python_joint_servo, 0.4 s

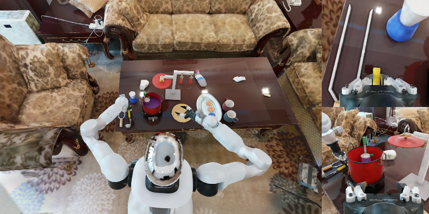R joints -13 27 -37 102 60 -12 -14, 545 -103 230, 56 68 -47, 77 -64 0, 69. L joints -6 -47 58 -60 -129 35 -40, 610 338 15, 25 1 -97, 30 -95 7, 18. Camera -91 8 1405, 48 2 -87, 6 -100 1
right.servo_j([-0.228, 0.479, -0.638, 1.777, 1.040, -0.207, -0.242])
right.gripper.move(0.069)
left.servo_j([-0.113, -0.828, 1.015, -1.045, -2.251, 0.618, -0.706])
left.gripper.move(0.018)

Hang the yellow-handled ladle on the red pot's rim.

right.gripper.move(0.070)
left.servo_j([-0.122, -0.815, 1.014, -1.068, -2.265, 0.620, -0.724])
left.gripper.move(0.000)
